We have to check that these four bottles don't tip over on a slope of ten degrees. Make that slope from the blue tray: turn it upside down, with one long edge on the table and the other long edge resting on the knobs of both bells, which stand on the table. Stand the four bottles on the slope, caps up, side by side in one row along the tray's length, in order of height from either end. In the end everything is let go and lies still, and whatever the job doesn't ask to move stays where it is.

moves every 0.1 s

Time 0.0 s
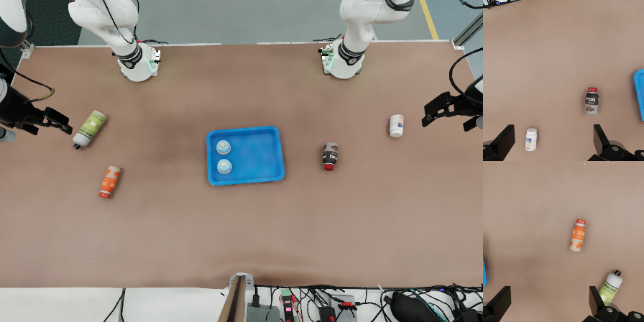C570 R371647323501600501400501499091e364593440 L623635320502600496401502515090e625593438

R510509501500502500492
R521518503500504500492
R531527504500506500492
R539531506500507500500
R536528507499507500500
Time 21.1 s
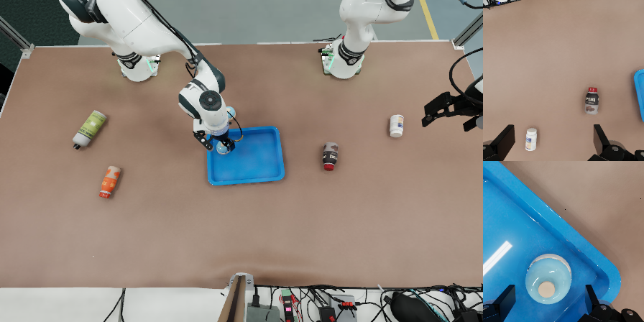C570 R476749359500600503428498569083e399614419 L623635320502600496401502515090e625593438

R500517494497500500500
R500514493496500500500
R499513492496500500500
R499511492496500500500
R498511493496500501500
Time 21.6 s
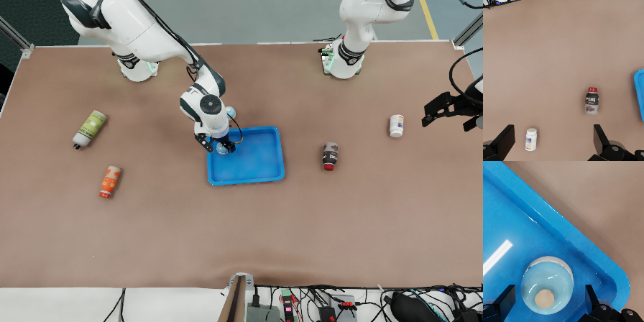C570 R476754359501600503428498569083e401616418 L623635320502600496401502515090e625593438

R498511493496500501500
R499511493496500501500
R499509492496500501500
R499506492496500501500
R499503492496499501500
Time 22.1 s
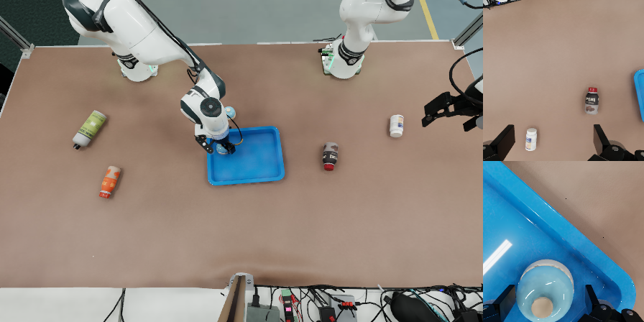C570 R476757359501600504428498570083e401618417 L623635320502600496401502515090e625593438

R499501492496499501500
R499501493496499501500
R498501493496499501500
R498501494496499501500
R499501497497500501500
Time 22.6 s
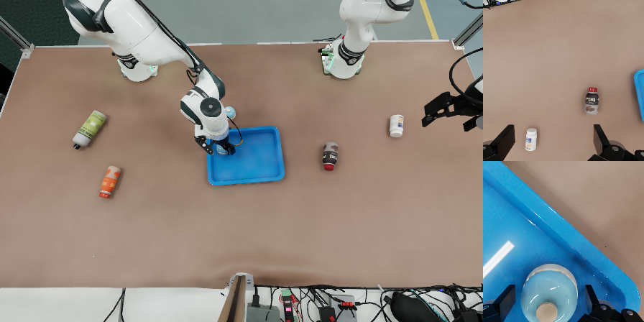C570 R476757357501600501427500569083e402618416 L623635320502600496401502515090e625593438

hold
hold
hold
hold
R498500500
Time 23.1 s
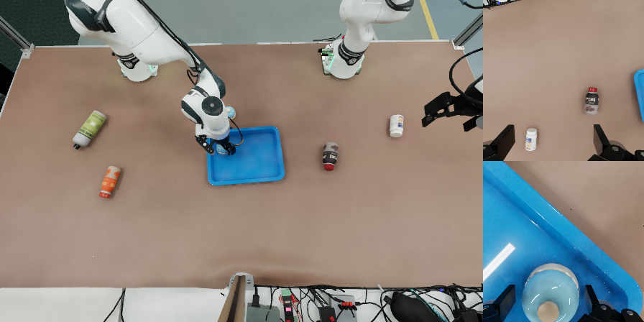C570 R476757357500600500428500569083e402618417 L623635320502600496401502515090e625593438

R498500500
hold
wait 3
R499500502500500500460
R499500501500500500460
R499499501500500500460
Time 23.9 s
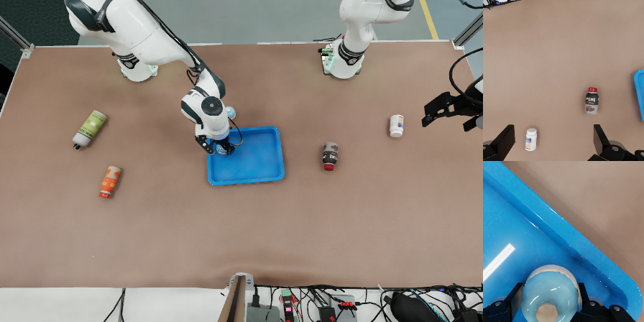C570 R476757357500600500428500569066e402618417 L623635320502600496401502515090e625593438

R499499501500500500460
R500498500500500500460
R500498500500500500460
R500498500500500500460
R500498500
R500498500
R500498500
R500498500
R501486502
R503474504
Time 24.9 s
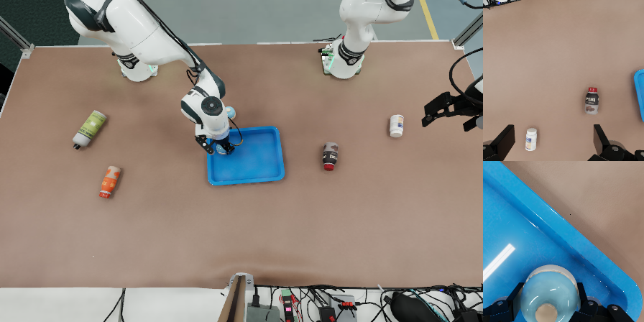C570 R476757357500600500428500569064e402618418 L623635320502600496401502515090e625593438

R509461511
R513453520
R522452533
R528455542
R531468547
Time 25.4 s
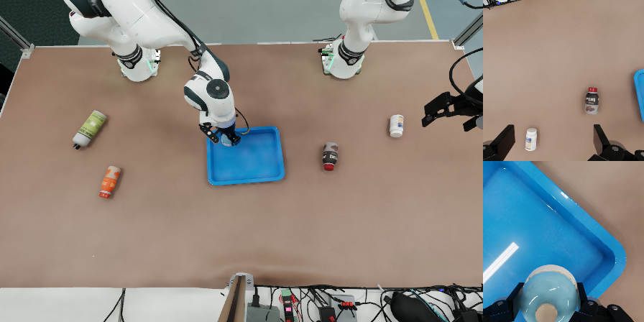C570 R484742363501600498428502569064e401612423 L623635320502600496401502515090e625593438

R531479547
R529488545
R519494531
R519496529
R522497530
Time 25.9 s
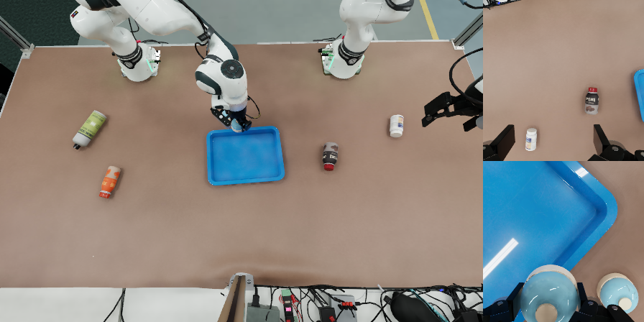C570 R494738377501600499428502569064e404610429 L623635320502600496401502515090e625593438

R527497535
R524498529
R527499529
R529499529
R534501531
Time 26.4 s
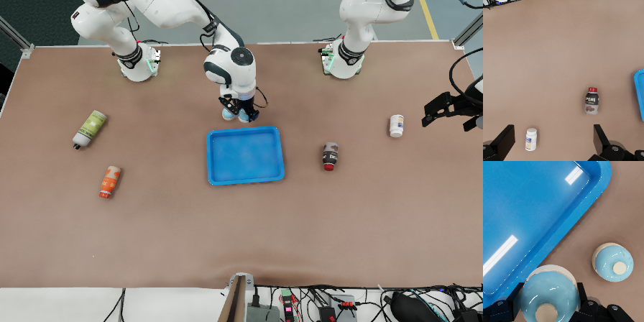C570 R502737389501600499428502570064e407610432 L623635320502600496401502515090e625593438

R530502525
R532506526
R534509527
R538510530
R532510524
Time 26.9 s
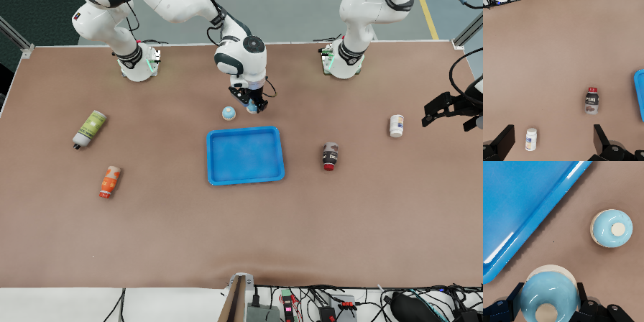C570 R511737400501600499428502569064e411612435 L623635320502600496401502515090e625593438

R533513525
R533517525
R534520526
R535527528
R533531525
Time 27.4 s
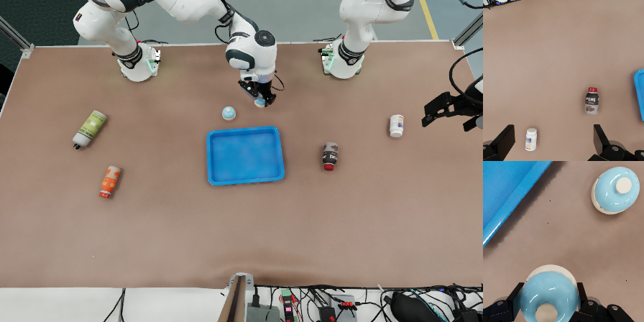C570 R520742411501600499428502569064e417617437 L623635320502600496401502515090e625593438

R529531520
R524530513
R520528507
R518525503
R516522501
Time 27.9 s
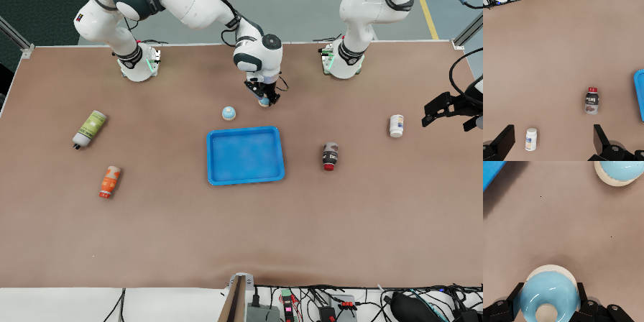C570 R525751416500600500428500569064e423624437 L623635320502600496401502515090e625593438

R514517500
R513515500
R512514499
R511515499
R510516498
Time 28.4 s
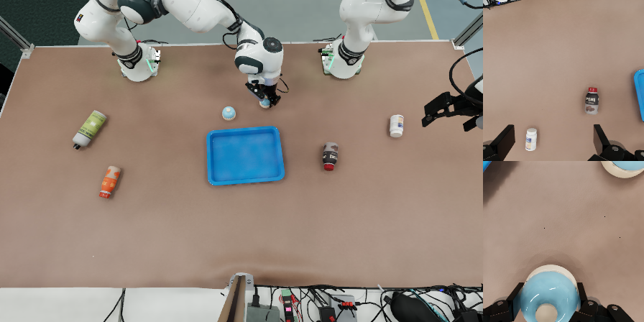C570 R526755417500600500428500569064e425626436 L623635320502600496401502515090e625593438

R510517498
R510514498
R510511498
R510508499
R510506499
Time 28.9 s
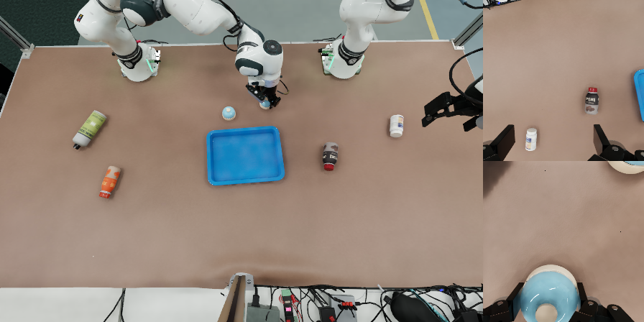C570 R527757417500600500428500569064e426628436 L623635320502600496401502515090e625593438

R509506499
R506505499
R503503499
hold
R498501500
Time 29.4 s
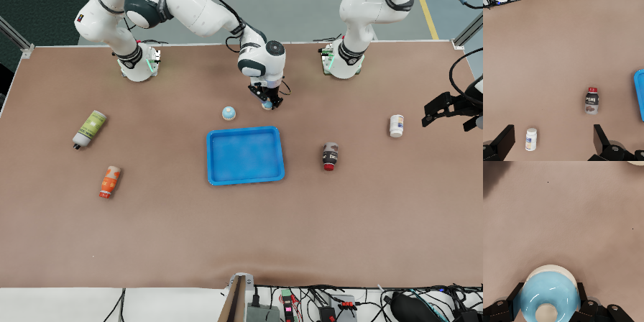C570 R529758416500600499428501569064e428630437 L623635320502600496401502515090e625593438

R497501501
R497501501
R497501501
R497501501
R497501501
R497501501
R497501501
R497501501
R497501501501500501518 L500500500500500500460
R497501501501500501518 L500500500500500500460
R497501501501500501518 L500500500500500500460
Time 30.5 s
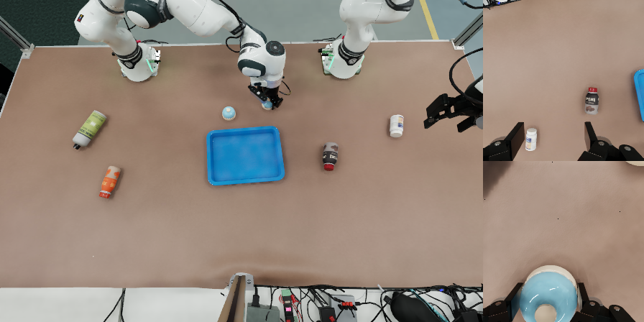C570 R529759416499600500428500569074e428630437 L623635320502600496401502515064e625593438

R498501501500500500515 L500500500500500500460
R502498500 L500500500500500500470
R504495500 L500500500500500500479
R504494500 L500500500500500500494
R504495500
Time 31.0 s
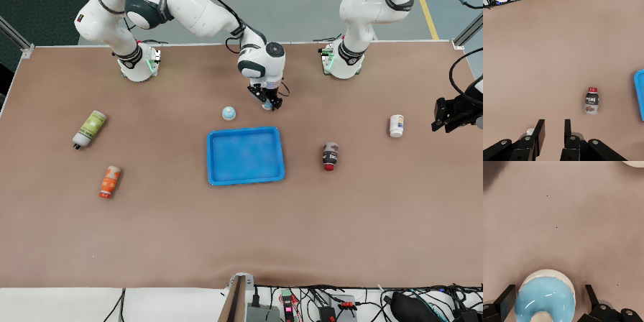C570 R528760416499600500428500569082e428631436 L623635320502600496401502515026e625593438

R503495500
R501496501
R500496501
R499496501
R499497501
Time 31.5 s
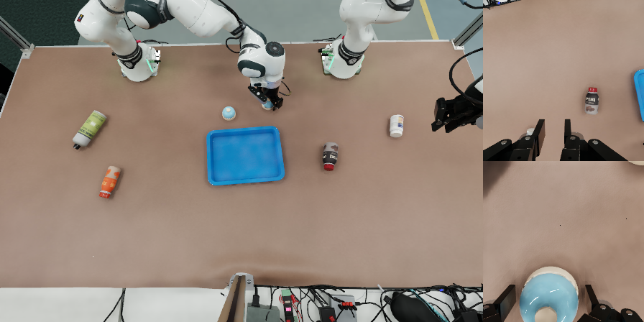C570 R529759416500600499428501569082e428630437 L623635320502600496401502515026e625593438

R498498502
R496487501 L490505500498502500500
R495475501 L481511501497505500500
R489462498501499501500 L471516501495507499500
R483454497502498501500 L465520505494509499500
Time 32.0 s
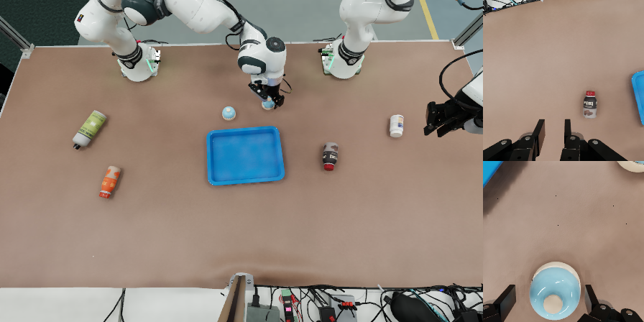C570 R530752415501600498428502570082e426627437 L617638318501600494402502518026e624592439

R482462498503498501500 L472515509495507499500
R474465494504497501500 L472515512494508498500
R468469490504496501500 L472515513493509497500
R468473489504496501500 L472515512493509497500
R462476486504495501500 L470518513492510496500
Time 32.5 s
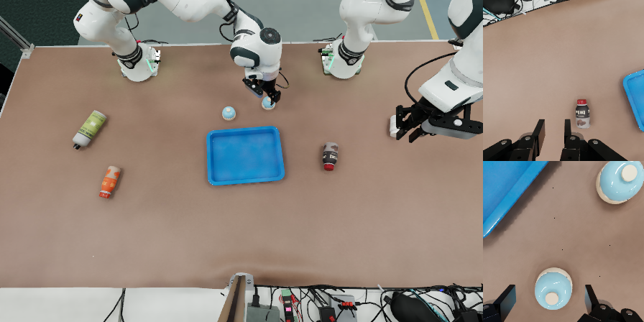C570 R523739411501600500427501568082e418617437 L604644318500599487404504527026e622591444

R458479485505495500500 L469519512492510496500
R456482485505494500500 L470520511492510496500
R453486483505494500500 L470519512492510495500
R453488482504494500500 L470519511492510495500
R453490482504494499500 L470518511492510495500
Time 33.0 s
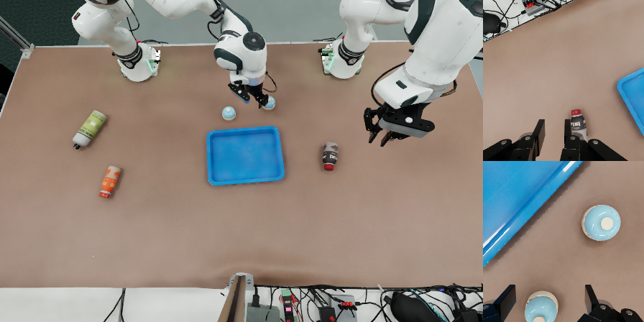C570 R508733403500600505424497564082e408609436 L590652318501598479408510538026e621590449

R465493488504496499500 L480512510494507496500
R466494488503496498500 L481512510494506496500
R466494486503495498500 L479512509493506496500
R462494483504494497500 L474514509492507496500
R469494486503495497500 L479511510493505497500
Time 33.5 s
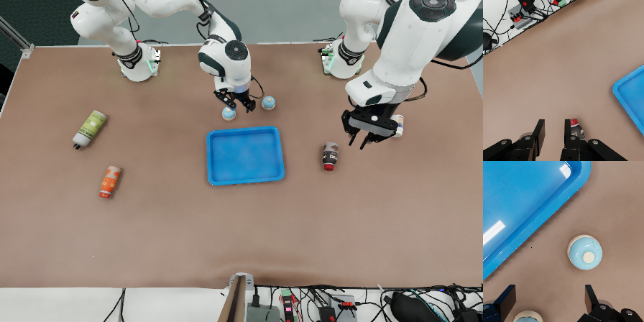C570 R495732396500600508421495561082e401605435 L579659319502596472413515546026e619589451

R468493485503496497500 L479512512493505496500
R466492485503495497500 L480512513493505496500
R462492483503495497500 L477514514492506495500
R470493486502496498500 L483511513493505496500
R468492485502496498500 L482512515493505496500
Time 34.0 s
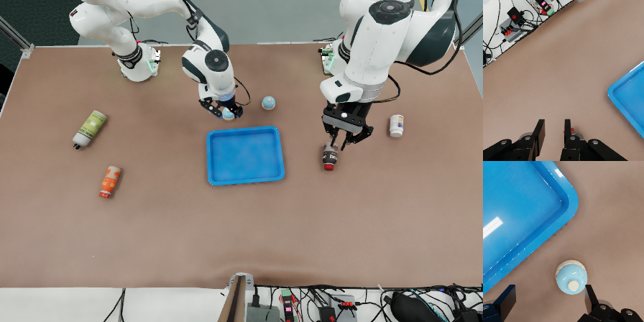C570 R482730388501599511419495558082e394601436 L569665321502594466418521553026e618589452

R467492485503495498500 L483513517493505496500
R462492483503494498500 L480515519492506496500
R469492486503495498500 L485511518493504497500
R466492485503495498500 L486512521493504497500
R465491484503495498500 L486512523493505496500
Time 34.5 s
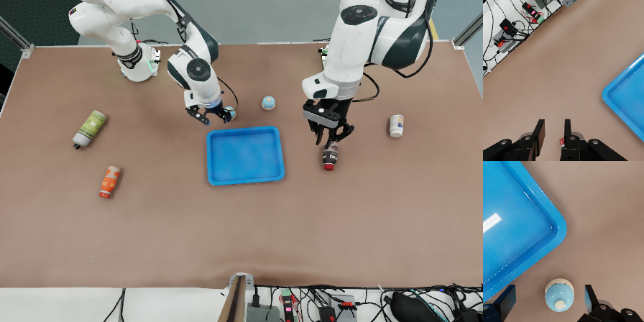C570 R470728382503599514416494554082e389599436 L561671325503592460423527558026e617589454

R460491481503495498500 L484514526492506495500
R467492485503496499500 L488510523493504496500
R466491484503496498500 L488512525493504496500
R465491484503495498500 L489513526493505496500
R461491481503495498500 L487515529492506496500
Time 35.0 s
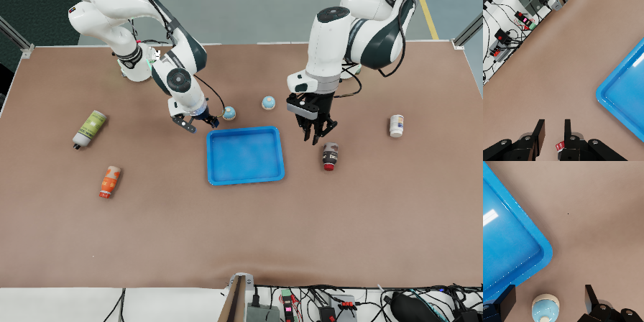C570 R457727375503598517414494551082e384597436 L554678331504589454429535562026e617589456

R468492485503496498500 L491511526493505497500
R467492484503496498500 L490511527493505496500
R466493483503495498500 L490512527492505496500
R462493481503494498500 L487514530491505495500
R470493485503495498500 L490510526493504497500
